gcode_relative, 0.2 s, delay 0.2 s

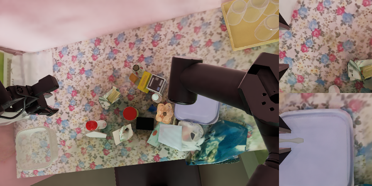R 366 -284 43, -14 4 -99, -94 31 14, 27. L 387 248 156, -1 0 -100, -94 -34 1, 61. Camera 259 -257 870, 15 20 -97, -14 -97 -22

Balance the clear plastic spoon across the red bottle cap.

T1 G91 G1 X-0.2 Y0.6 Z-5.4 A0.0 B0.0 C0.0 S25.6
T2 G91 G1 X0.0 Y0.0 Z0.0 A0.0 B0.0 C0.0 S61.8
